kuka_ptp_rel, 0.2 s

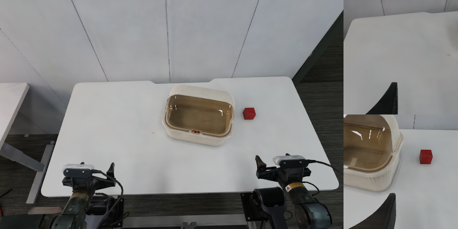R joints 2 -1 -29 -6 62 1, 112 -322 277, 86 -2 -51, 0 -100 3, 99. L joints -4 0 -28 1 62 2, 113 304 282, 86 -3 -50, -6 -100 -4, 99. Camera -112 33 959, 53 0 -85, -4 -100 -2

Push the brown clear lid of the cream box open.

L: PTP_REL {A1 -2.99, A2 3.45, A3 -0.37, A4 -0.14, A5 -1.10, A6 -1.65}
L: GRIP(59.5)
